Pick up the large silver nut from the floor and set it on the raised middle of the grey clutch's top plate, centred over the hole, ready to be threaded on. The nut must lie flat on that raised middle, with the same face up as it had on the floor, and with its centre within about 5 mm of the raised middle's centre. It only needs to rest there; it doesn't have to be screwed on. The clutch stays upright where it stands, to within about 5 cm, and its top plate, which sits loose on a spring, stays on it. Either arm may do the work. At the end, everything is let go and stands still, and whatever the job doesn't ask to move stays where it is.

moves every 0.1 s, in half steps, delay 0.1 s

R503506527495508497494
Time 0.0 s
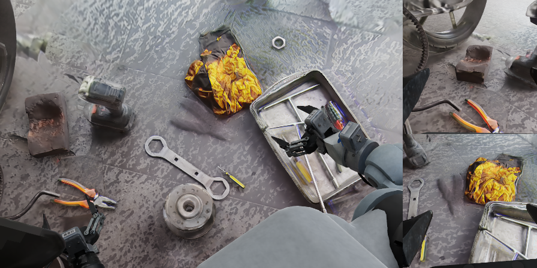C574 R549804344438560551565503576101e644712245 L420801293456527586589501545101e493745155

R507512552491516495494
R506516589488524493489
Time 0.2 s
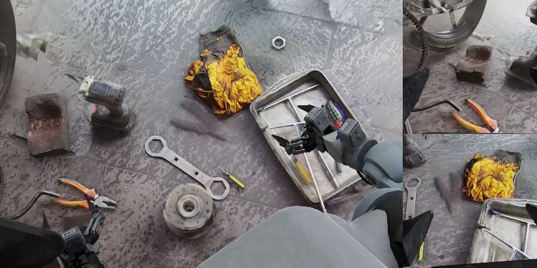C574 R550806347441562551568504574099e644714246 L420801293456527586589501545101e493745155

R510526610483530490492
R508528622481532489489
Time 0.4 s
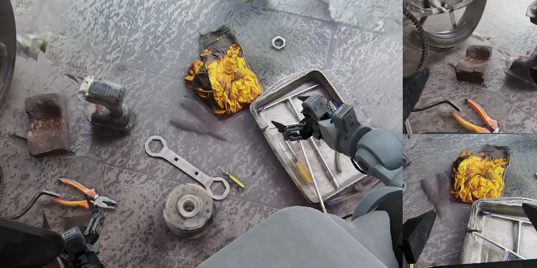C574 R551808356448568552575506566093e641720250 L420801293456527586589501545101e493745155

R509534621481532489492
R509540616483532490489e449566600
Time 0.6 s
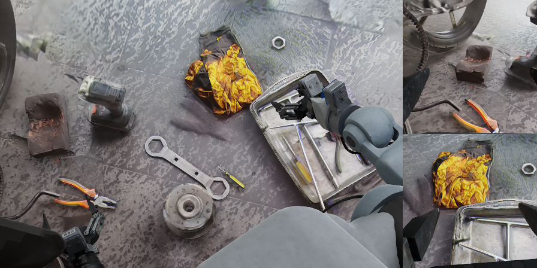C574 R553812368457574552582507557086e636729258 L420801293456527586589501545101e493745155

R508546613480532491492e444554608
R512554611479532488489
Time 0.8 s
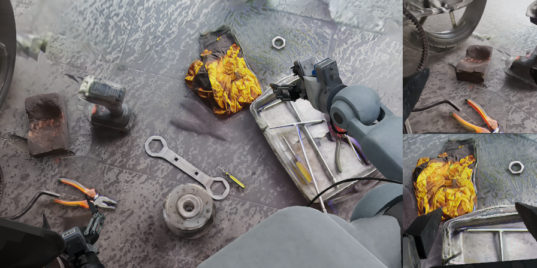C574 R553816379466579551589508546080e630735268 L420801293456527586589501545101e493745155

R512556611481534489492
R516564604480532486489
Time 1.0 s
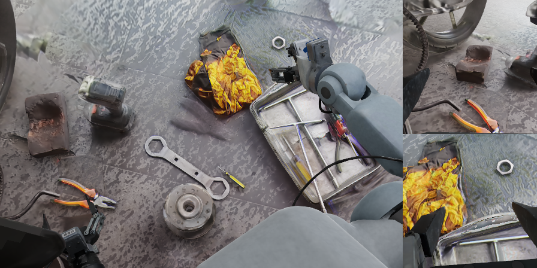C574 R554821390475584549594508534074e624739281 L420801293456527586589501545101e493745155

R517570602480532486492e431496635
R517576598480532486489e410498626
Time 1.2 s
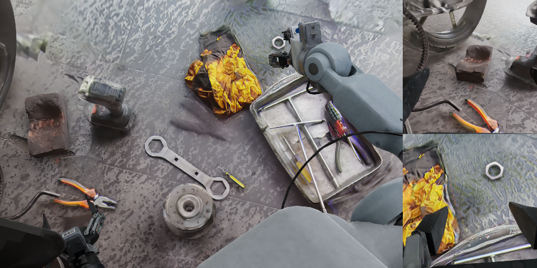C574 R555828400484588545597507522068e618739294 L420801293456527586589501545101e493745155

R521580595479532485492
R517580575484524491489
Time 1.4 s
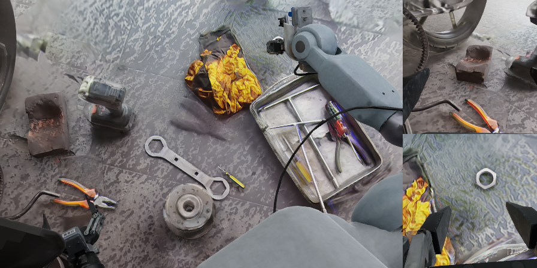C574 R556835410492592540599504511062e609739307 L420801293456527586589501545101e493745155

R516574560491516492492
R521562535494508494495e443482555
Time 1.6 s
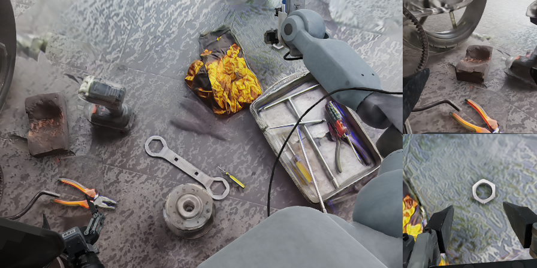C574 R557845418498594535600501503054e596739316 L420801293456527586589501545101e493745155

R510542522e467478541
R516520512
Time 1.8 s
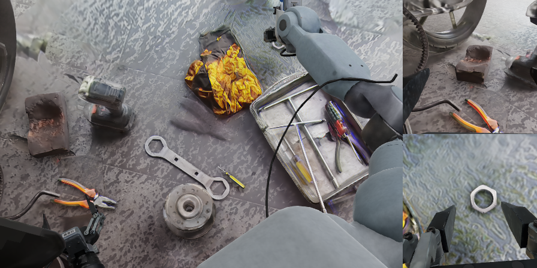C574 R557848420498594534600501502053e592738320 L420801293456527586589501545101e493745155

R508508502
hold
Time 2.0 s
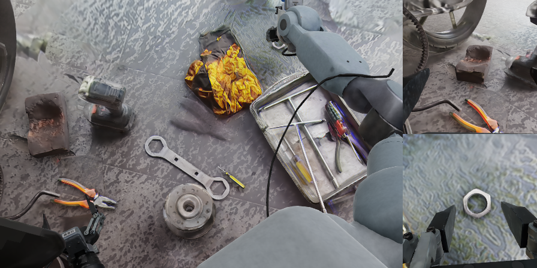C574 R559850421500594534600500501053e591737322 L420801293456527586589501545101e493745155

hold
hold
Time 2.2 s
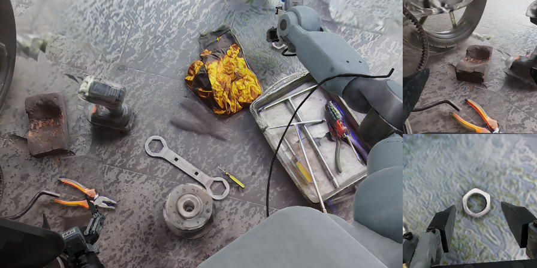C574 R558850421500594534600500501053e591737322 L420801293456527586589501545101e493745155

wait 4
R500514500500502500500
R502524501500504500500
R504526500
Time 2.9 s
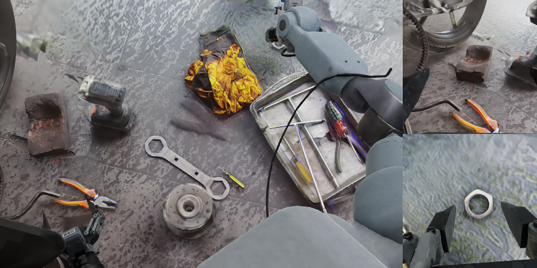C574 R558852421500594534600500501053e589737322 L420801293456527586589501545101e493745155

R506522501500504500500
R506518501
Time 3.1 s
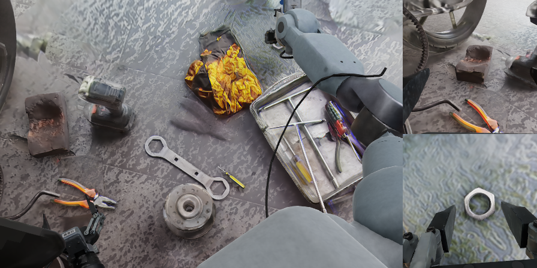C574 R558855422500594534600501499053e587737323 L420801293456527586589501545101e493745155

R505516499500504500500e490492513
R506510501e495490513
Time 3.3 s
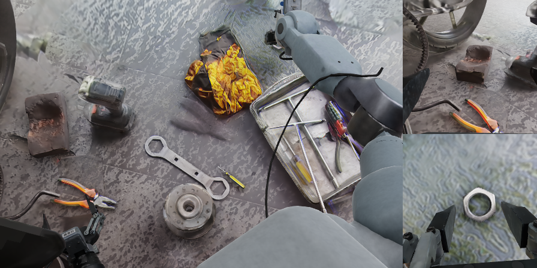C574 R557857421499594534600502497053e585737324 L420801293456527586589501545101e493745155

R510508503
R506512501
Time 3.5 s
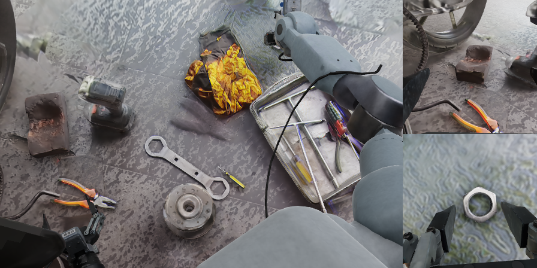C574 R558857422500594535600501497053e585736324 L420801293456527586589501545101e493745155

R503512499
R503506499499500497460
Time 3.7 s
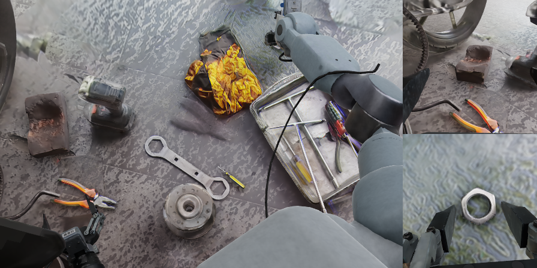C574 R558858422500594535600501497053e584736325 L420801293456527586589501545101e493745155

R504500500499500497460
R501502498500500500460
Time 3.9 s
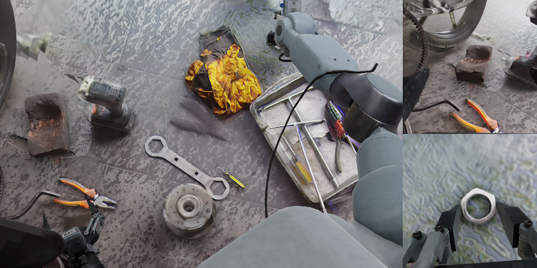C574 R558859422500594534600501497040e583736325 L420801293456527586589501545101e493745155

R503502499500500500463
R504502498500500500463
